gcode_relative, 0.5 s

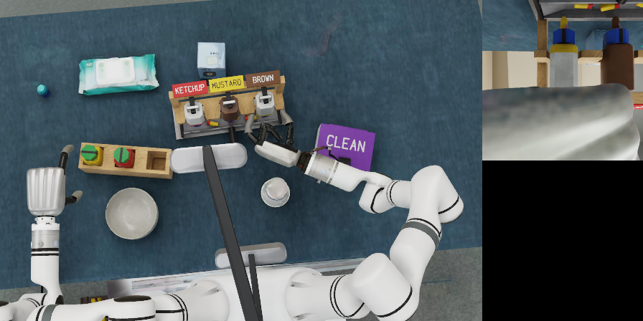R 429 -81 165, 91 2 -42, -2 100 0, 63, tips -21 86 130, -33 143 146, -32 81 87, -42 81 67, -56 83 54. L 336 389 192, 45 -42 -79, 86 -3 50, 103, tips -1 69 141, 8 164 142, 18 80 84, 35 78 77, 50 82 63. Camera 63 27 1569, 18 -2 -98, -11 -99 0

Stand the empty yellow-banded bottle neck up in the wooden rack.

T1 G91 G1 X30.1 Y0.5 Z-15.2 A0.0 B0.0 C0.0 S63.6
T2 G91 G1 X0.3 Y-0.2 Z0.5
